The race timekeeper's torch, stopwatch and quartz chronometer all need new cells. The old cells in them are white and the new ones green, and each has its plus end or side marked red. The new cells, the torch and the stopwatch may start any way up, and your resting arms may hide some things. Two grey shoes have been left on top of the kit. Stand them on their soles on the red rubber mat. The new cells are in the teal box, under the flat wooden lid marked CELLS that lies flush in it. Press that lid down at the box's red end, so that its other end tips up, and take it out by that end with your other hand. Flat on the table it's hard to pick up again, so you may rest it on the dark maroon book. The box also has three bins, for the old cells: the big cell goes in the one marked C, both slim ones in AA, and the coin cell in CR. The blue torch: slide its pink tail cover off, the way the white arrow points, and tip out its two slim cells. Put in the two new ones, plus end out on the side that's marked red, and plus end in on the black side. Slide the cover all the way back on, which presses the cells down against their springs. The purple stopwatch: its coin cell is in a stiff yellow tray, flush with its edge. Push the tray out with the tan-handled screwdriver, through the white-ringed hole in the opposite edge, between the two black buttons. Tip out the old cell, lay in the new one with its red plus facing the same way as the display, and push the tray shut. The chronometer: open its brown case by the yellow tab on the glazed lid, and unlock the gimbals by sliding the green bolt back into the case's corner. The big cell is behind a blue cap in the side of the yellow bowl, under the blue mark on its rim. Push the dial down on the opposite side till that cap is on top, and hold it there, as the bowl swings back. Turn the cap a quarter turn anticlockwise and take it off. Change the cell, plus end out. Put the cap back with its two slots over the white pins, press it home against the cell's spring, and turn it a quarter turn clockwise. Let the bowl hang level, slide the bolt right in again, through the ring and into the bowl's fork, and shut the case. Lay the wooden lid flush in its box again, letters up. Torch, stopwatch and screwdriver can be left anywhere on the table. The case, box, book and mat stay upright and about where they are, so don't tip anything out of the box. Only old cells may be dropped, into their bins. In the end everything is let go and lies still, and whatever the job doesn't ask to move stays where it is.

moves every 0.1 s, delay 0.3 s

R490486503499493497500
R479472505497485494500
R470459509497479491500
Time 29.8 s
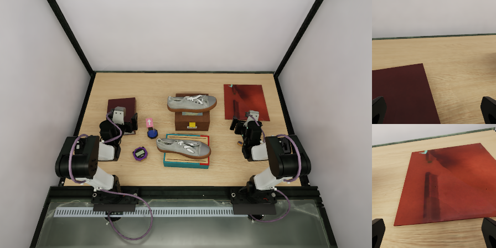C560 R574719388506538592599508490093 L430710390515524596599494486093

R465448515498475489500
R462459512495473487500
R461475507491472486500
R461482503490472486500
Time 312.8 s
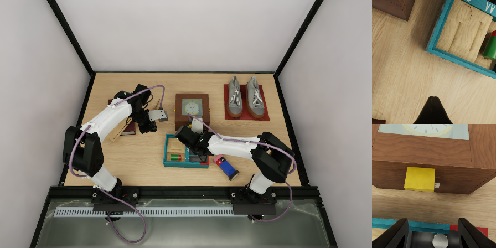C560 R512717365503571570600492504048 L466708362533594501537488408000

R492486507507502504500
R491486507507502504500
R491486507507502504500
R492487506506502503500
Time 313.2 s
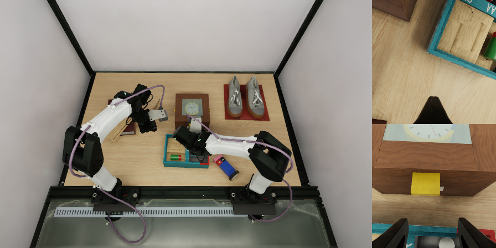C560 R510716366504570572600494501048 L466708363533594501537488408000

R493490505504501503500
R496494504
R499499501
hold
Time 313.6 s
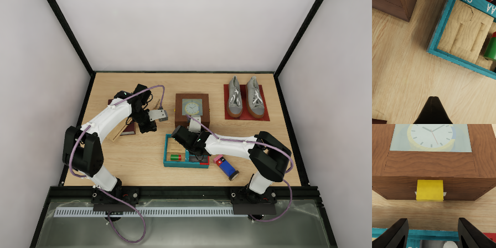C560 R509712368503566575600496500048 L466708363533594501537488408000

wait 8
R500506507
R500510512
R499512515
R498508513
R496505511
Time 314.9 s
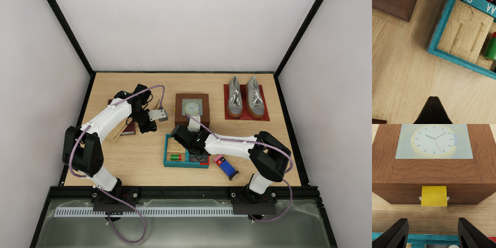C560 R508713369503566575600496499048 L466708363533594501537488408000

R495504510499498502500
R495505510499498502500
R496506510499498502500
R495504510499498503500
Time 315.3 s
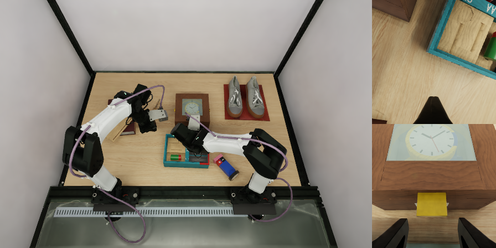C560 R509716372504565576600496498048 L466708363533594501537488408000

R494503510499498503500
R495503509499498502500
R495501506499497502500
R494499504500497502500
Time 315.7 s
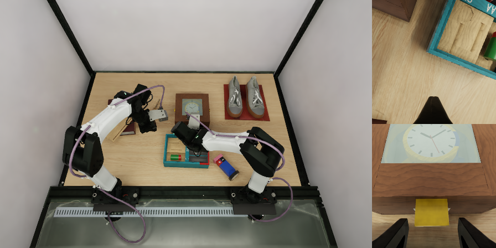C560 R509718374505566575600496498048 L466708363533594501537488408000

R495498503500497502500
R495498502500498502500
R496499502
R497499501
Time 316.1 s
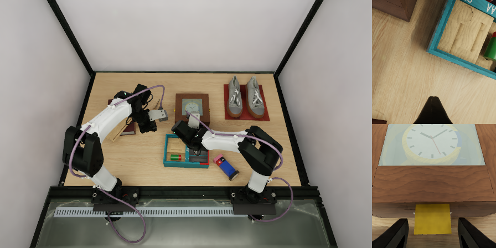C560 R508718376504566575600496498048 L466708363533594501537488408000

R498499501
hold
hold
hold
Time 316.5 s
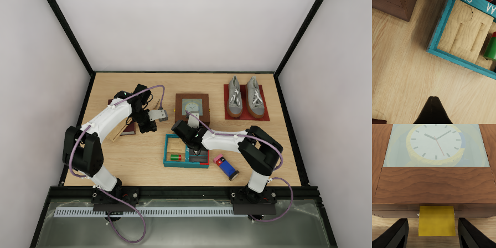C560 R508718376502566575600497500048 L466708362533594501537488408000

hold
R501499500500500500495
R500499500500500500495
R500499500500500500494
R500499500500500500494
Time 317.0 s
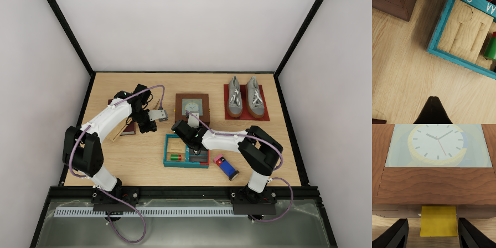C560 R507718376502566575600497500046 L466708362533594501537488408000

R500499500500500500494
R500499500500500500494
R500499500500500500494
R499499500500500500494
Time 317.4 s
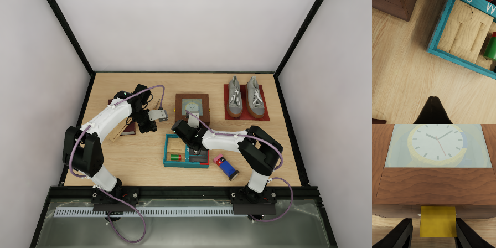C560 R508718376502566575600497500038 L466708362533594501537488408000

R498499500500499501494
R497499500500499501494
R496499500500499502494
R496499499500499501495
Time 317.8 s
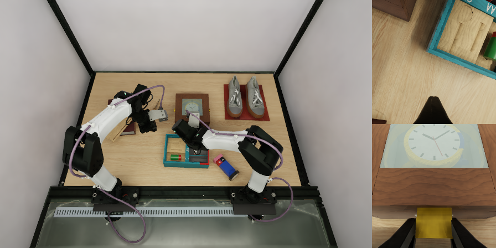C560 R509718376503567575600496499030 L466708362533594501537488408000

R496499500500499501495
R497486502501499501507
R498473504
R498461507502499501500
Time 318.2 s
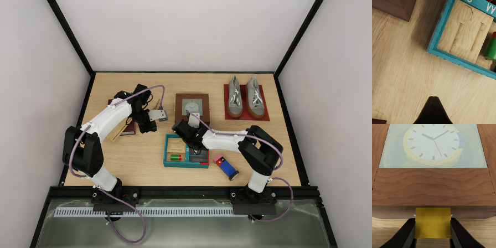C560 R508718376503567575600496499030 L466708362533594501537488408000

R498451510504499501500
R499444515506500501500
R500441518508500501500
R500441522509500500500
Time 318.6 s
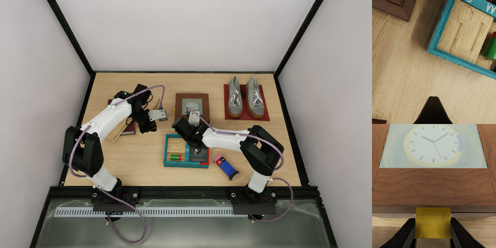C560 R508715377503569572600497499030 L466708362533594501537488408000

R500442524509499500500
R501444527509499500500
R501445530510499500500
R502446535510500499500
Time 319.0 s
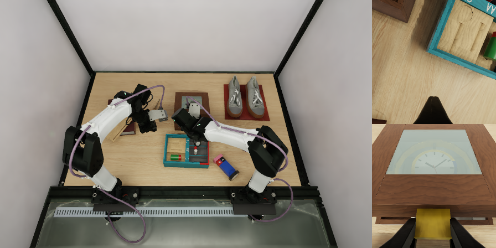C560 R508703381502568573600498499030 L466708362533594501537488408000

R501447539509500499500
R501452544509500499500
R501458547508500499500
R501465548508500499500
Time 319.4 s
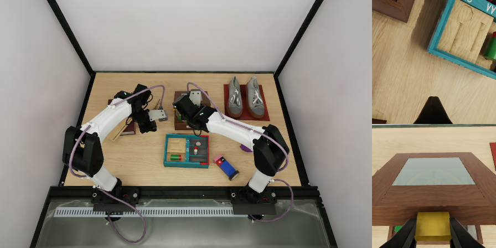C560 R508689390501564577600498500030 L466708362533594501537488408000

R501470549508501499500
R501479539507501500500
R501484539507501500500
R501487542506501500500
